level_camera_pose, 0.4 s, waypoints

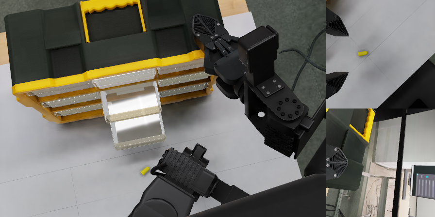R 69 631 296, -45 39 80, 87 0 49, 0. L 58 886 55, 7 99 8, -52 11 -85, 69. Camera 960, 0 98 22, 100 0 0
R517658324455539580587500549000 L514721264507599508448511415069

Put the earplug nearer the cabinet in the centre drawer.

R517659324455541580587500549000 L517726264500600500445500417075
